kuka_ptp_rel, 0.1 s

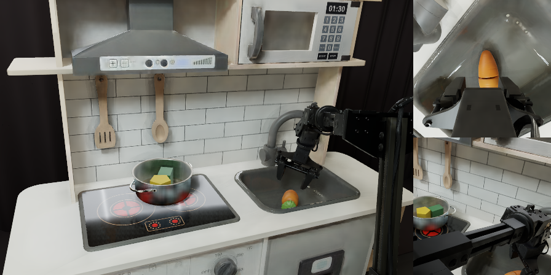R joints -25 18 -3 7 64 22, 365 -151 13, 21 2 -98, -74 -65 -17, 45. Camera -188 336 384, 84 -40 -37, -42 -91 4

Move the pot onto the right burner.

PTP_REL {A1 2.32, A2 -0.86, A3 0.42, A4 -1.21, A5 0.68, A6 2.17}
GRIP(45.7)
